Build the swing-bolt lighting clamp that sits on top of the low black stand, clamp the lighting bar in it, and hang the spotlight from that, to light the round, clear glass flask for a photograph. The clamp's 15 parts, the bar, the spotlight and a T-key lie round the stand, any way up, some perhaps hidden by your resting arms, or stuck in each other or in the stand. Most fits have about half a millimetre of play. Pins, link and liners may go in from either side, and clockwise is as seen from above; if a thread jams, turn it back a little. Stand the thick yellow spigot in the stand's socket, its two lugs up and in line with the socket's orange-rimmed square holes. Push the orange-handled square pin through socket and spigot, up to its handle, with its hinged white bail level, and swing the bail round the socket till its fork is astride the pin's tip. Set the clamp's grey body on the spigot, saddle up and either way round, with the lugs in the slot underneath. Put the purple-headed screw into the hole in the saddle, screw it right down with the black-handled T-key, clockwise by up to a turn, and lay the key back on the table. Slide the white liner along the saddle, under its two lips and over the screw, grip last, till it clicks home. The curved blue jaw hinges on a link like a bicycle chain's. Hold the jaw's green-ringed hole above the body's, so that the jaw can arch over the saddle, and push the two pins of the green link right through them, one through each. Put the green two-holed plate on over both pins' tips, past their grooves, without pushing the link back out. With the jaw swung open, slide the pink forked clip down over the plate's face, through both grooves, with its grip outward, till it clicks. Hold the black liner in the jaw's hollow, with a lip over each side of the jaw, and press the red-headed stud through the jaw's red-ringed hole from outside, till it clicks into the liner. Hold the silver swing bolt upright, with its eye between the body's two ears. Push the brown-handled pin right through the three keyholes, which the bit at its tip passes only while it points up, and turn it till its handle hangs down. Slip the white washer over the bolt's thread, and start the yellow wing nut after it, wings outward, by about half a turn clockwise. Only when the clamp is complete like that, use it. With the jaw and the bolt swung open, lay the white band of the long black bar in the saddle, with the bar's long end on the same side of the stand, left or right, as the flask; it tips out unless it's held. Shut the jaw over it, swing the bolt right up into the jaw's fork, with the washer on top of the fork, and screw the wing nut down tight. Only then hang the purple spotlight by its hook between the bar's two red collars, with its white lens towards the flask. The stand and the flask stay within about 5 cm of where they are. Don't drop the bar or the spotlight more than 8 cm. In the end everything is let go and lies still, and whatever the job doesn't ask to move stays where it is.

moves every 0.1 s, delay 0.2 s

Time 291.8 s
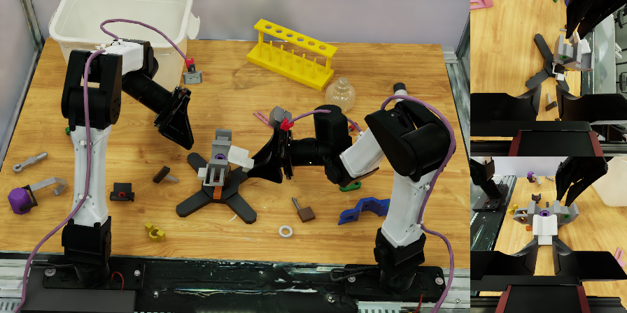C550 R510778481403519513514501599028 L479779498582550471504444417032

R501500500500500492490
R501499499499500489490
R502499499499501488490
R503499499499501488490
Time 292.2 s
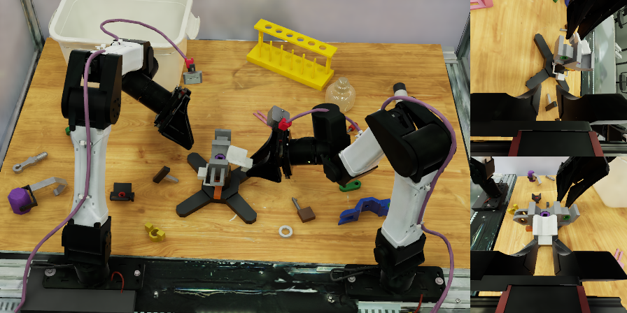C550 R510777481403523513513500599028 L479779498582550471504444417032

R503499499499501488490
R503498499499500488490
R504498499499500489490
R504498499500500490490
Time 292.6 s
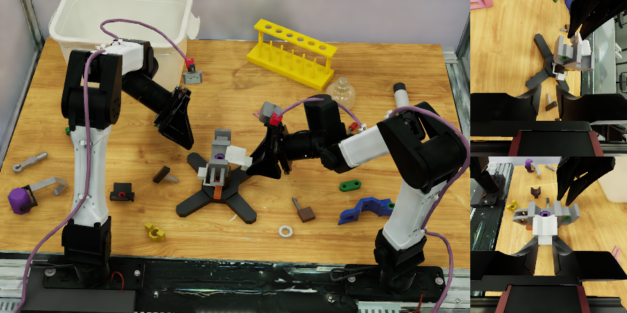C550 R510776480407533512513500599028 L479779498582550471504444417032

R503498499500501490490
R503498499500501491490
R503498500500501491490
R503498500500500492490
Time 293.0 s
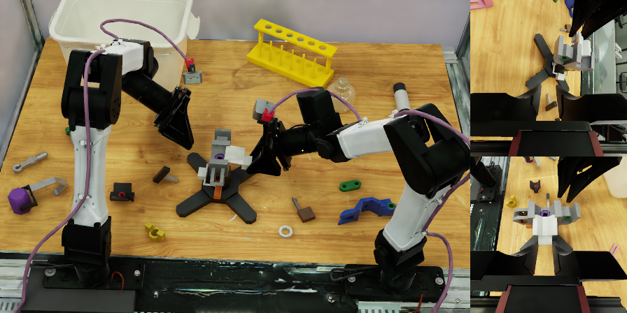C550 R510776480410542512513500599027 L479779498582550471504444417032

R503498500500500492490
R503498500500500494490
R503499500501501496490
R503500500
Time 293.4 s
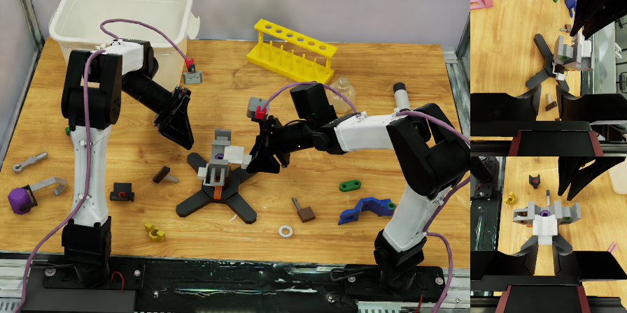C550 R510775480413548511513501599027 L479779498582550471504444417032

R503500500
R503500500
R503500500
hold
